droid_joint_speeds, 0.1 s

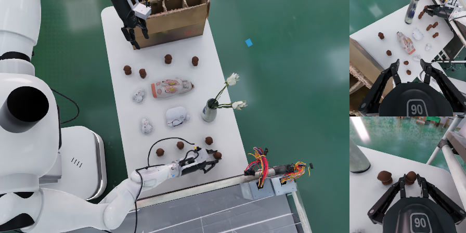R joints 63 -75 -86 45 -56 32 27, 627 -120 49, 86 16 -49, 26 -95 16, 38. L joints -142 13 133 -46 40 82 -20, 355 401 287, 26 -47 -84, -58 -77 25, 69. Camera 404 -215 1333, 4 24 -97, 99 -15 0

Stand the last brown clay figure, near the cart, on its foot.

[-0.02, -0.01, 0.01, -0.02, -0.03, 0.00, 0.02, 0.27, 0.00, 0.00, 0.00, 0.00, 0.00, 0.00, 0.00, 0.29]
